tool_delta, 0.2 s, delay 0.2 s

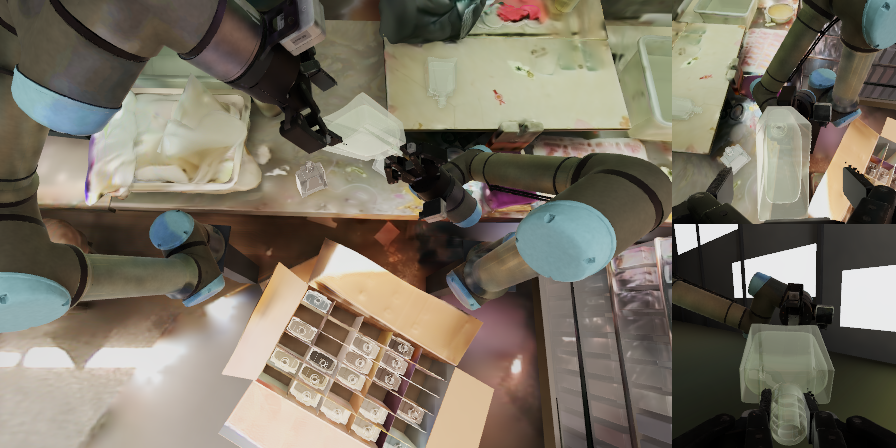R 106 535 316, -68 -71 17, 73 -69 3, 28. L -5 401 291, 56 82 11, 12 6 -99, 88. Camera 1063, 0 96 30, 100 0 0

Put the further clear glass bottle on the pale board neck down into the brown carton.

R503500502495502502472 L500500500
